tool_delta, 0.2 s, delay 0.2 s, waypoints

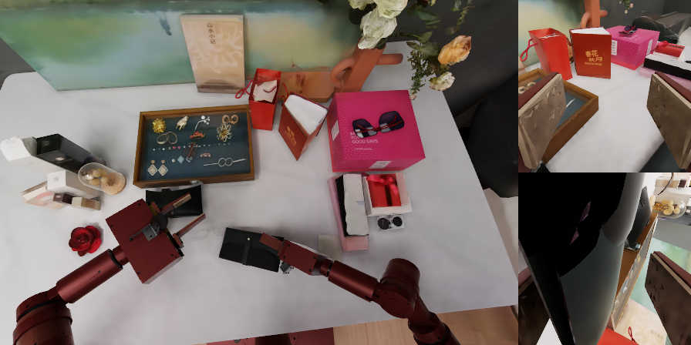R 27 607 25, -79 46 40, -47 -88 8, 46. L -144 484 85, 76 21 62, 63 0 -78, 48. Camera 683, 0 95 33, 100 0 0

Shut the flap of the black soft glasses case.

R501482504502500500526 L500500500500500499501
